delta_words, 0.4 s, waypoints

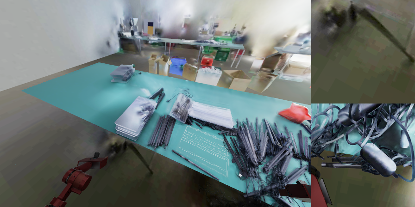R 623 631 100, 5 98 18, 97 0 -25, 74. L -392 793 332, 2 79 61, 100 -2 -1, 74. Base. Head 0 40. Camera 767, 0 64 77, 100 0 0

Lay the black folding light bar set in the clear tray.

R right 0 L right 0 tipaway 0 B520500513
